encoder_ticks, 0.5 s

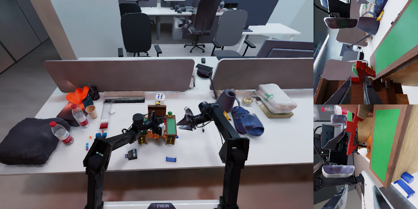R joints 4 121 111 -78 -63 1, 408 -122 194, -6 89 -45, 2 -45 -89, 34. L joints -25 117 75 35 37 84, 475 -30 177, 46 -88 -12, -26 0 -97, 19. Camera -57 29 865, 69 -2 -72, -2 -100 1
2088,3428,3315,1160,1331,2058,34,1767,3381,2896,2445,2464,3000,19

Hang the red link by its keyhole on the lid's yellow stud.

2088,3428,3315,1160,1331,2058,35,1766,3382,2895,2447,2462,3001,65
